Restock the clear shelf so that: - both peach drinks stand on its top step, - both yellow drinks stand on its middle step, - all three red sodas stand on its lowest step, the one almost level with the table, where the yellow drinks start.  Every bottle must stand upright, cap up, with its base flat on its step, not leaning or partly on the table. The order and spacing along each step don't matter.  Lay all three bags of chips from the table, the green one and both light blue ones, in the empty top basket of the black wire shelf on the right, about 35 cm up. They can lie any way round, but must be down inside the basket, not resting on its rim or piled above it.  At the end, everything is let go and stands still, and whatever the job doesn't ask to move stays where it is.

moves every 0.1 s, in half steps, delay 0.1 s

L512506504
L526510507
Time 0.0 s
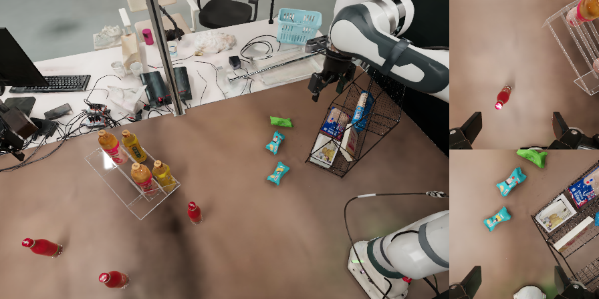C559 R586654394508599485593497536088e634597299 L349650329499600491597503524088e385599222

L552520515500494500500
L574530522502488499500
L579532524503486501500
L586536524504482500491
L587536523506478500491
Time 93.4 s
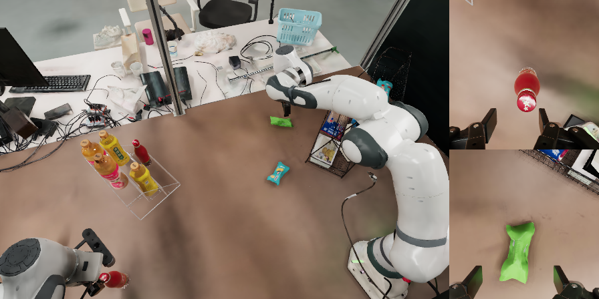C559 R575734451520598502506501400086e607635343 L400715263496600497574501432056e400611150

R485526501 L524486506507502491500
R485524501 L524486506507502491500
R485524501 L524484506507502491500
R485524501 L524484506507502491500
R485524501 L524484506505502492500
R488522502 L524484506505502492500
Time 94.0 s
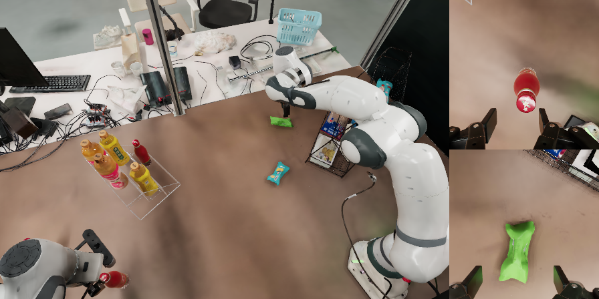C559 R574735451519598502505501400086e607636343 L400715263496600497574501432056e399611150

R492516503 L524484506505502492500
R498508501 L524484506505502492500
L524484506505502492500
R503496497 L519486506506502493500
R503494497 L512488504504502494500
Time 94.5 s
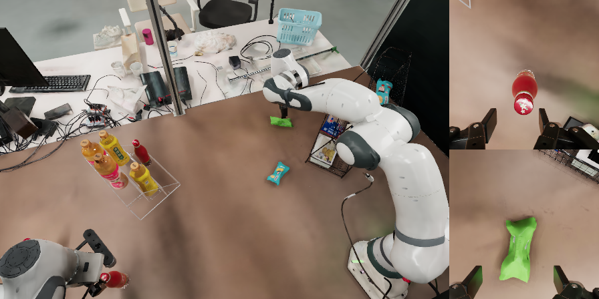C559 R573738452520598502505501400086e605639344 L402715264498600498573500432056e399612150

R502496495 L505492502
R502496495 L503496501e508506493
R502498495 Le509504497
R502498495
R502498495
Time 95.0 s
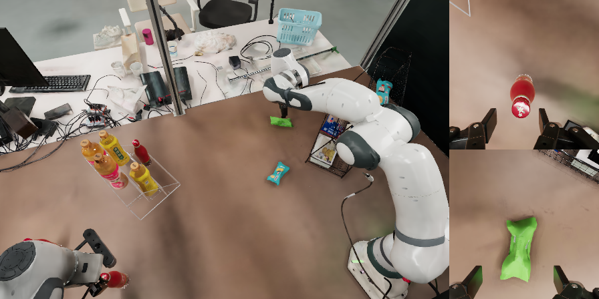C559 R573738452519598502505501400086e605639344 L404714264501600500573499431056e397613148

R502498495 L496500500
R502500495 L496500500
R502500495 L494498500
L494498500
L494498500
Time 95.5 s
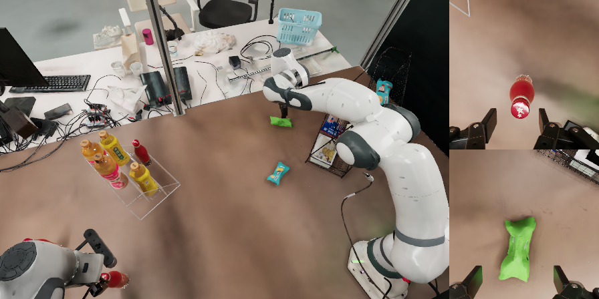C559 R573737452520598501504500400086e605639344 L404714264500600500573499431056e398613148

L496498500
L497498499
hold
hold
hold
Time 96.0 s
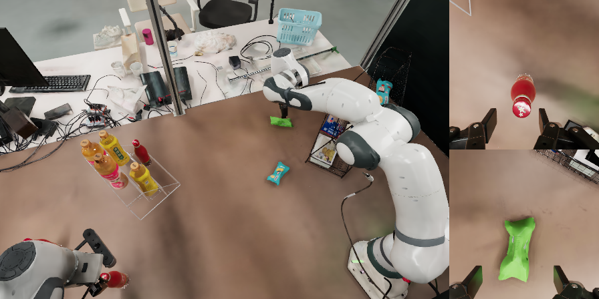C559 R573738451520598501504500400086e605639344 L403714264500600500573500431056e399613148

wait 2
R510504505500508500494 L500504500
R520510508500518500494 L503510501
R526526514500528500487 L505522502
R530540517500534500492 L508534504
R520564518502526499493 L507542506
R510586515502518499500 L505548509
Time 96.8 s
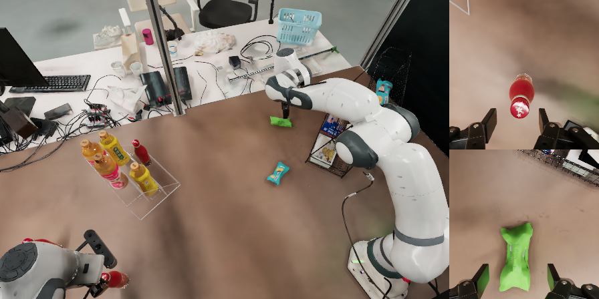C559 R577740452519598498495499400073e605641345 L404715264500600500573500432056e399613148

R500576513503512501500 L505542509
R495578515504508500500 L505540509
R493578515505508502500 L508536510
R493564515505506502500 L508534510
R492554514505506502500 L508532510
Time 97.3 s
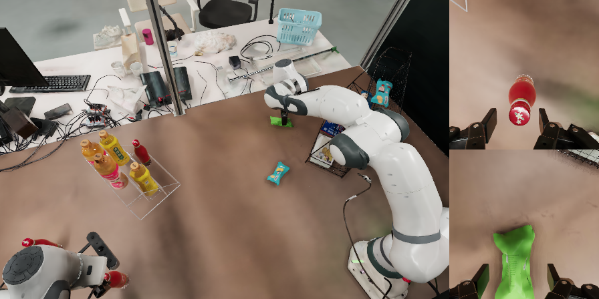C559 R578755452520598496491498400073e604648348 L403720264500600500573500432056e399611150

R492538514505506502500 L509528507
R492524514505508502500 L509526507e505478532
R492514514505508502460 L509522507500502500460e506482528
R492506514505508502460 L505518509500500500460
R493504511503506503460 L501516508500500500460
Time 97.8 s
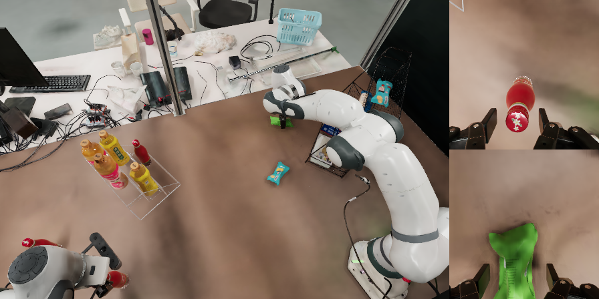C559 R578761452521598496491498400063e604651349 L404722264500600500573500432049e400610152

R493504511503506503460 L501514508500500500460
R495506510503506503460 L503514508500500500473
R496508508503506503469 L503514508500500500473e490482525
R496508508503506503469 L503514508500502500473e487482524
R495506508503506503469 L503514508
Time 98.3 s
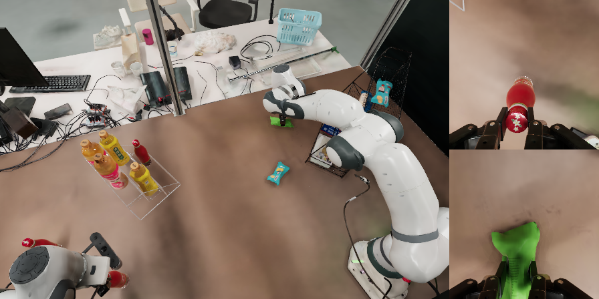C559 R578761452520598497491498400031e604651349 L404722264500600500573500432028e402610152

R495506508503506503490 L503514508
R495506508503506503490 L503514508
R495506508503506503490 L503514508
R495506508503506503490 L503514508
R495494508503506503490 L503502508
R496484506 L503488508
R500452504 L510468522
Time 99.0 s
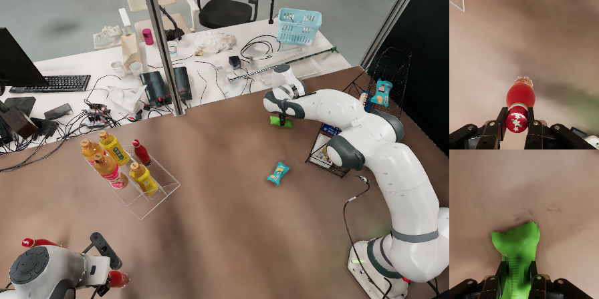C559 R578760453519598497489499401031e604651350 L404722264500600500573500432028e402610152

R503420501500500500490 L519448535
R515400494497494499490 L531440555
R529388487495488498490 L538444569
R541388485493482498490 L544456578494498500490
R555398482492478496490 L548466583490496502490
